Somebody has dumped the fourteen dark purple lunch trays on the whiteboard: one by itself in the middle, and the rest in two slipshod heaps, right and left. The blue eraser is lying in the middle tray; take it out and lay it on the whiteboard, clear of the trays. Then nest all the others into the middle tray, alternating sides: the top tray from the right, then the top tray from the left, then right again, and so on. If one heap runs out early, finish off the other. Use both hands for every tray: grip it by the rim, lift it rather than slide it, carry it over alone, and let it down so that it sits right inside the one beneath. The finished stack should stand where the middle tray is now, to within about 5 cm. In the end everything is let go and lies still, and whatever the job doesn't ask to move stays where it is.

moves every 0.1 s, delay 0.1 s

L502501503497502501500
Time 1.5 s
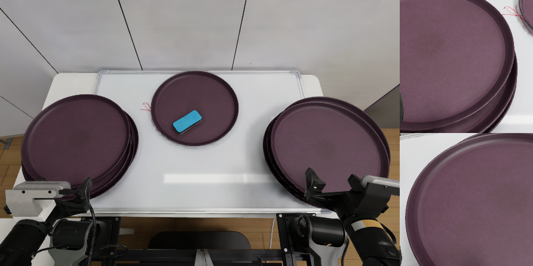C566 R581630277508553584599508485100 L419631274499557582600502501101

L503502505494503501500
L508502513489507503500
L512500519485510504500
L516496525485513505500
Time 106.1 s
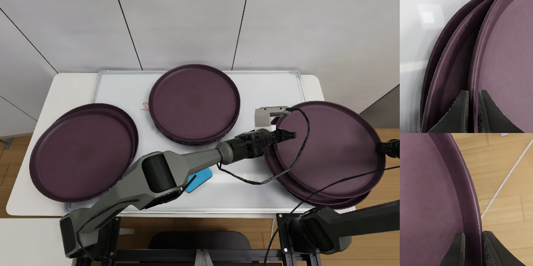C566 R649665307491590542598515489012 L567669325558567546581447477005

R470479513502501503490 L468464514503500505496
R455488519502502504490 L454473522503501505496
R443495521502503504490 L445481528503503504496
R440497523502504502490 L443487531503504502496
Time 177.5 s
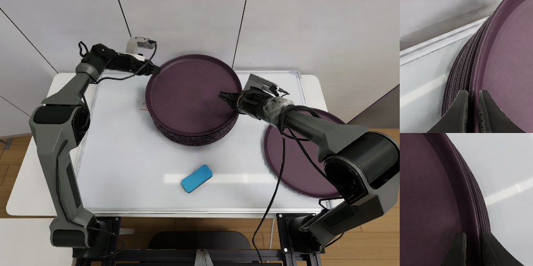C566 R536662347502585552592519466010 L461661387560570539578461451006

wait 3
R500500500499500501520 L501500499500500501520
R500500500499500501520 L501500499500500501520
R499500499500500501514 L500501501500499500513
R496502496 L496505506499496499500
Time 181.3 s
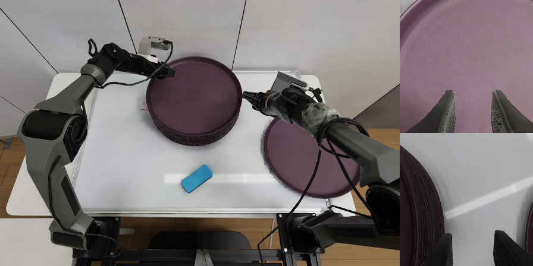C566 R555651339502585552593518467029 L478651373560571537577461449024

R565501481501495498500 L557500471501492498500
R557500483501495498500 L550499476501492498500
R553500484501495498500 L545500479501492498500
R551501484501495499500 L542500480501492498500
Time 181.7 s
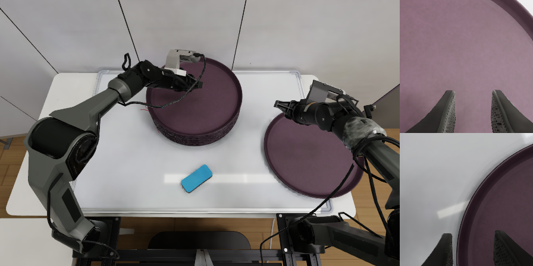C566 R577651332500585552594517471029 L499651361559570540579460454024

R550501484501495499500 L542500480501493498500
R550502483500495499500 L543499479501493498500
R549503481499495499500 L545498478502493498500
R547503481498495499500 L545499478502493498500
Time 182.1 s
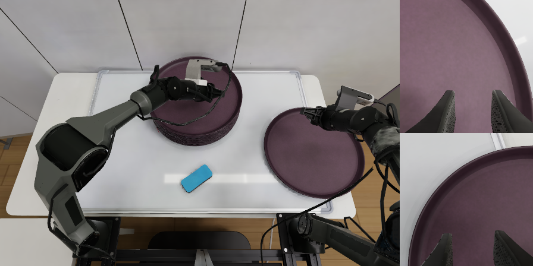C566 R597651327499584554596516477029 L517651351557569544581458459024

R544503482498494500500 L544498480502494498500
R545503483498494500500 L546498481501494497500
R547503483499494501500 L547500480501494497500
R555502480499494501500 L555501474501494497500
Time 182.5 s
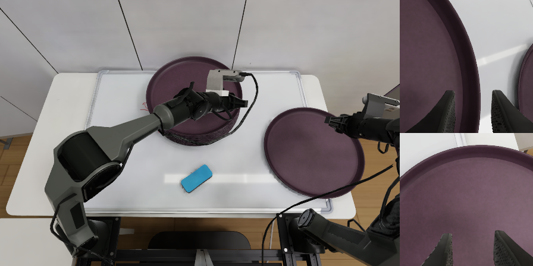C566 R611651321498585553597515481029 L530650343555568548583458463024

R561502478499493501500 L561503468500494498500
R565506476500493501500 L564510465499494499500
R566511476500494501500 L563517465499494499500
R552523480500495502500 L548532474499495500500
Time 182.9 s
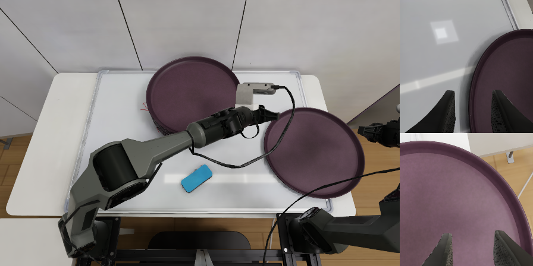C566 R633652314496585553598513487029 L551650332555566551584456468024

R540532485500496502500 L532544483500495501500
R522545491500496503500 L516556495500496501500
R510554496501497503500 L506563502500496501500
R505548499 L502554505
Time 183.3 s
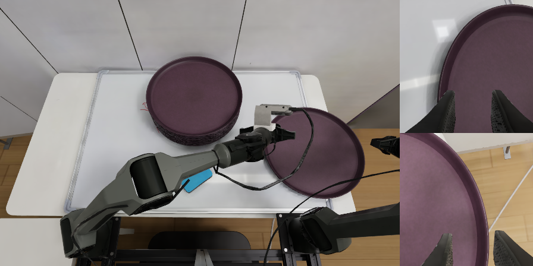C566 R645663310492585552599515492029 L562664325552567554586456472024

R503540499 L501543503
R502523499 L501526503
R501511499 L501513502
R500505498 L501506502
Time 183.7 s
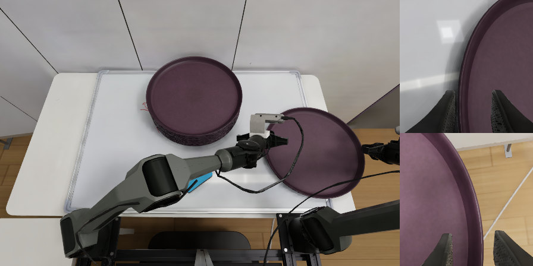C566 R646674310492584553599514493029 L562676326550567555586457474024

R499504498 L500506502
R499504498 L500506502
R499504498 L500506502
R500504498 L500506501
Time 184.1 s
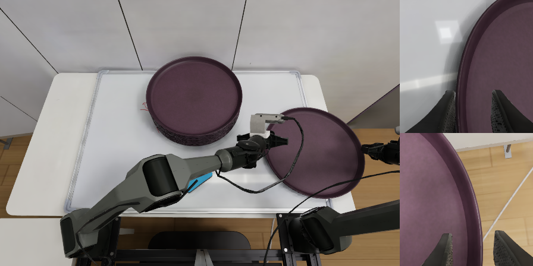C566 R647675310492584553599514493029 L562676326551566555586456473024

R499503498 L499505501
R499502499 L499503501
hold
hold
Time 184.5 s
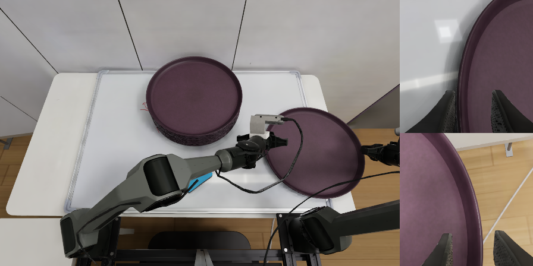C566 R646675310491584553598515492029 L562677325551567554586456473024

hold
hold
hold
hold
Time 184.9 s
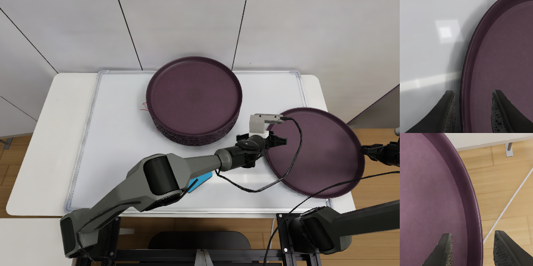C566 R646675310491584553598515492029 L562677326551567554586456473024

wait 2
R500505502 L502505501
R500510503 L504509502
R500512504 L505510503
R500509503 L505505504
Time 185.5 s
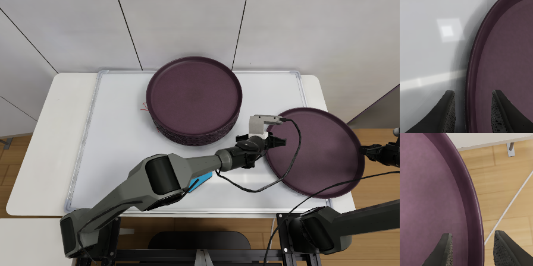C566 R646678310490584553598517492029 L562681326550568554587458473024

R501508503 L505502504
R501508504 L506501504
R500509504 L506501504
R500509505 L506502505
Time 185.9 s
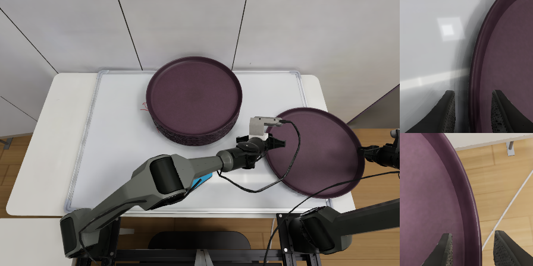C566 R647680310491584554598517491029 L563683326550568554586457473024

R499508505 L505501504
R499505504 L504499503
R499502503 L503497502
R500501502499499499489 L503495502501500499490
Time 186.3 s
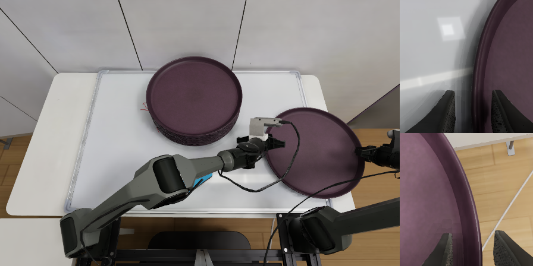C566 R646682311491584554598516491029 L563685327550568554586458473024

R500501502499499499489 L503495502501500499490
R500500502500500499495 L503495502501500499495
R500500502 L502497502
L501498501
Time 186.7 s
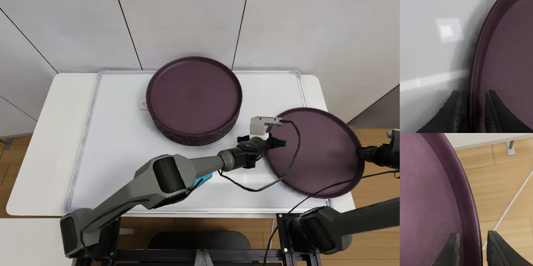C566 R646683311491584553598516491019 L564684328551567554586457473015

hold
R499500501500499500481 L499500501500500500485
R499500500500500500481 L499500501500500500485
R500500500500500500491 L500500500500500500494
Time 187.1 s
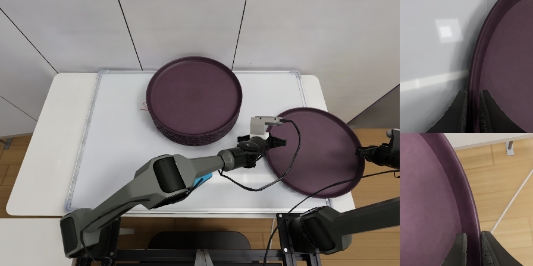C566 R646683311491584553598516491010 L564684328551567554586456473007

R500500500500500500491 L500500500500500500495
R500500500500500500491 L500499500500500500495
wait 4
R500492500 L500492500
R500485500 L500485500
R500472500 L499471500
R500460501 L499456500501500501495
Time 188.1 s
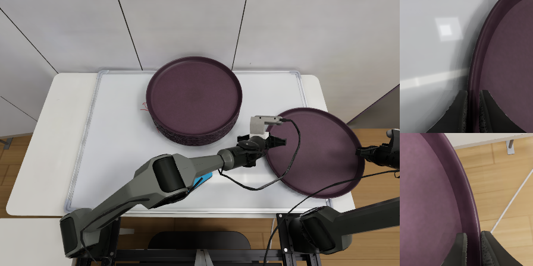C566 R646682311491585552598516491009 L564683328551568553586456474007

R500446501501500502491 L500439500502501502495
R499439501 L500429501502501502495
R499440499501501502491 L499432500502502502495
R498444497 L499439500
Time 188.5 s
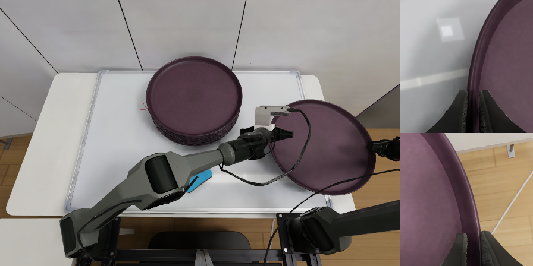C566 R646665312489584553598518491009 L564665329549568554587458473007

R491455499500502500491 L492453503501502500495
R484463502 L485462506501503500495
R470474508500503500491 L471473515501503500495
R458482514500503500491 L460481521502504500495
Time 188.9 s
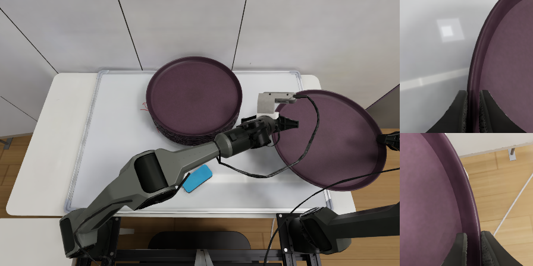C566 R643655312490584553598518490009 L561654330550569552587459472007

R448488518501505500491 L452488528502505499495
R443491521501506499491 L448492532503506499495
R445493520502506499491 L450493532503507499495
R448493519502506499492 L453492531503506499495
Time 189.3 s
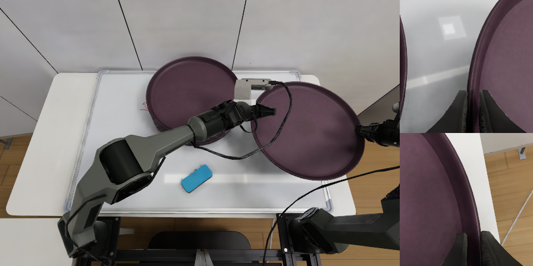C566 R625653318491585553597519486009 L544652340551570550586459469007

R455492516502506499492 L458492528503506499495
R459492514502506499492 L462492525503505498495
R462492514502506499492 L464492524503505498495
R463492514502506499492 L465492524504505498495
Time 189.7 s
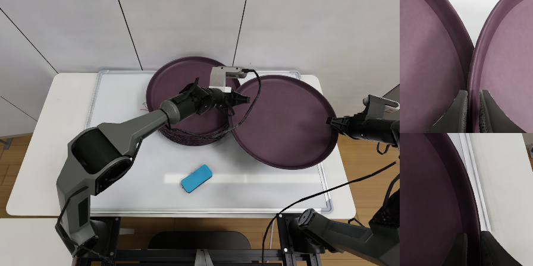C566 R608653322493585553596519481009 L528652349554570547584459464007

R463491515502506499492 L465491524504505498495
R463491516503506499492 L465490524504505499495
R465491515503507499492 L467489523504504499495
R466491515503506499492 L468489522504504499494
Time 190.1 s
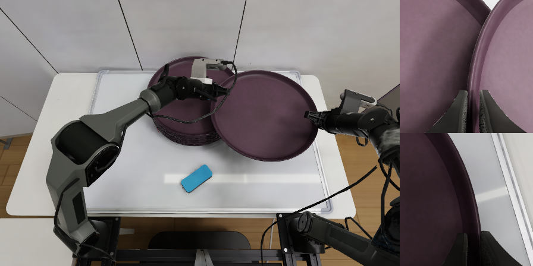C566 R593653327496585552595519477009 L515653357556570543582458461007

R468490515504506499492 L470489520504504499495
R469490516504506500492 L471488520504504499495
R470490517504505500492 L471488520504504499495
R469490518504505500492 L471488522504504499495
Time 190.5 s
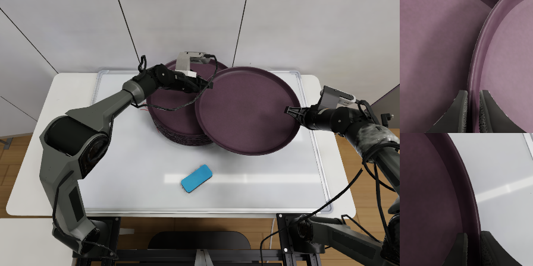C566 R580653329498586552594519473009 L503653363558570541580458457007

R466491521504505500492 L468488524504503499494
R463491522504505500492 L466489524504504499494
R456491524503505500492 L459489526503504499494
R451491525503506500492 L454490528503504500494
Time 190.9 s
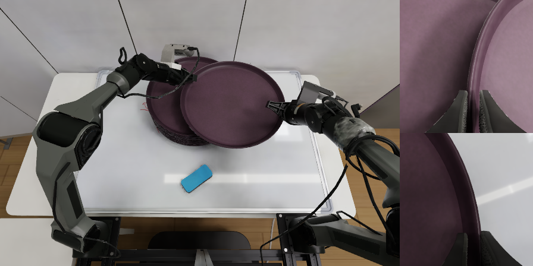C566 R565652335500585553593519470009 L490653372560570540578459454007

R446491527502505500492 L450490529503504500494
R444491528502505500492 L447490529503504499494
R451495526502505500492 L451494526502503499495
R458498524502504500492 L457497522502502499494
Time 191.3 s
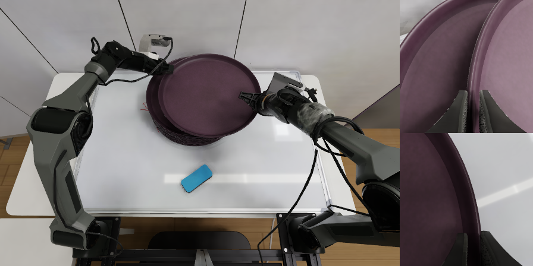C566 R547652342501585553593519467009 L473653381561570538577459452007

R473506518502504499492 L472505515
R484512514502503499492 L484511510
R495513510502503499492 L495513506
R501513508502503499492 L501511504
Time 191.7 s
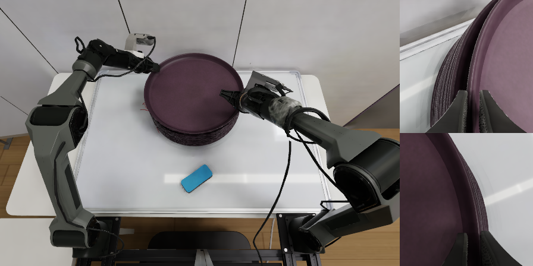C566 R536657345502585552592519467009 L462657385561570537577459451007

R505506507502502500492 L503503503
R506500506502503500492 L505497502
R506497506502502499492 L505495501
R506497506502502499492 L505494501
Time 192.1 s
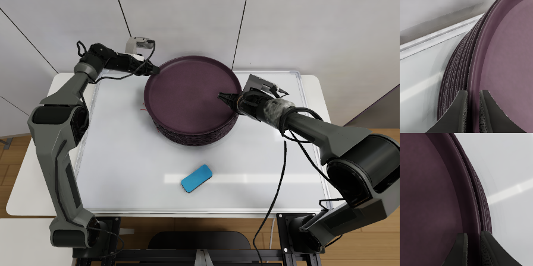C566 R535660346502585553592519467009 L461661386561570537577459451007

R506496505502503500492 L505494501
R506496505502503500492 L505494501
R506497504 L504495500
R505497503 L504496499
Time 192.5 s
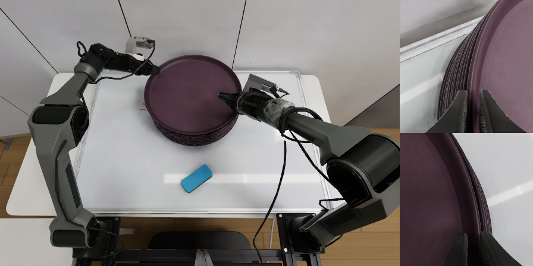C566 R535660347502584554593519467009 L461660386562569538577459450007

R504498503 L503497499
R503498502 L503497499
R502498502 L502497498
R501499502 L501497498
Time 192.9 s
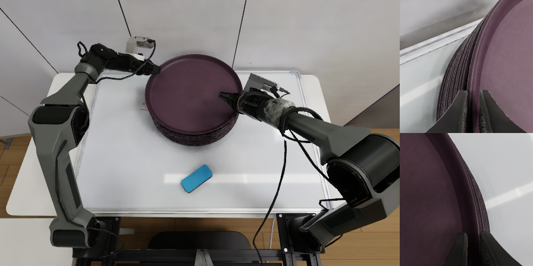C566 R536660347503584554593518467009 L462660386562568539576459450007

R500499501 L501498499
hold
hold
hold
